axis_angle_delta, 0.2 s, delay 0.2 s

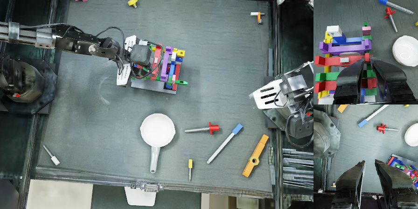R -65 -285 265, -4 12 -99, -34 93 13, 18. L 36 28 157, -8 -72 -69, -99 11 -1, 8. Camera -272 -11 1031, 23 1 -97, 7 -100 0

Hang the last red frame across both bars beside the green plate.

right position: 0.0 0.0 0.0; rotation: 0.48 0.14 -0.87 0.1; gripper: 1.8
left position: -0.1 0.3 -0.5; rotation: 0.96 0.26 -0.12 0.9; gripper: 0.0
